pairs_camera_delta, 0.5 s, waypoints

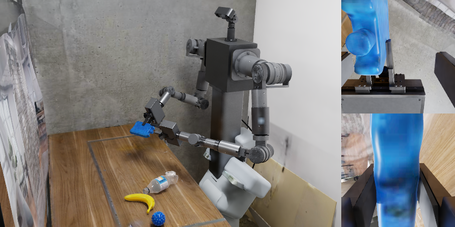R -150 70 2040, -50 71 -49, 28 67 68, 24. L -88 84 1960, -82 -20 54, -29 -68 -68, 59. Camera 989, 0 -94 -34

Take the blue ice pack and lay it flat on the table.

R: position x=+6 y=+104 z=+62 rotation rx=+0.2 ry=+0.0 rz=-0.2 grip=-14 | L: position x=+16 y=-12 z=-33 rotation rx=-0.4 ry=+0.4 rz=+0.3 grip=+1
